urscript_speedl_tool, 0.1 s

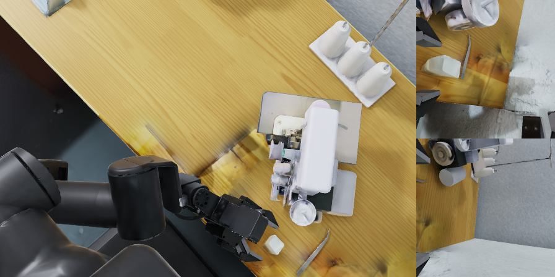R 228 884 -123, 60 28 75, 78 -2 -62, 107. L 106 972 17, 67 64 -37, -48 0 -88, 60. Camera 1053, 0 98 22, 100 0 0

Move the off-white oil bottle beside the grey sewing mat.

speedl(in_tool([0.000, 0.000, 0.000, 0.00, 0.00, 0.00]), a=5) # right
rq_move(0) # right
speedl(in_tool([0.019, 0.004, 0.042, 0.00, 0.00, 0.00]), a=5) # left
rq_move(112) # left
